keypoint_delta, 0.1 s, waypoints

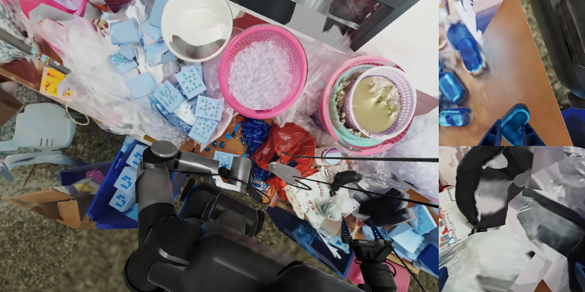R 562 840 -258, 8 60 80, 100 -2 -9, 101. L 110 965 -105, 19 96 -18, -71 1 -70, 14. Camera 993, 0 100 6, 100 0 0

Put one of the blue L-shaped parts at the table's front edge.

L498513501509499510489500491
